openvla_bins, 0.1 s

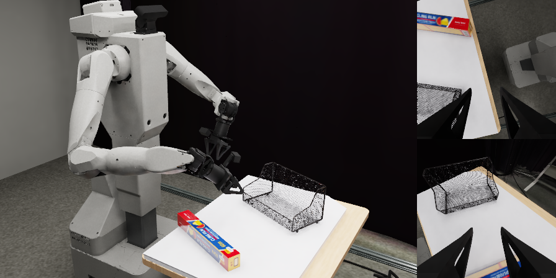R 106 178 1482, 75 51 42, 27 33 -90, 54. L 21 71 1759, -30 95 3, -67 -23 71, 54. Base. Camera 871, 0 -94 -34

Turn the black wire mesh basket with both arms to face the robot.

128 128 128 128 128 128 151 128 128 128 128 128 128 152 132 130 128
